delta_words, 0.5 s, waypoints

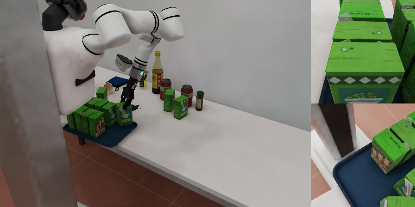R -142 661 1124, -38 92 -13, -39 -4 92, 34. L -365 773 1180, 63 69 -35, -49 0 -87, 0. Camera 788, 0 51 86, 100 0 0

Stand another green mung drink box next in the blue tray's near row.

R left 30 near 60 tipaway 1 ccw 22 tipleft 1 close 34 L right 0 tipaway 0
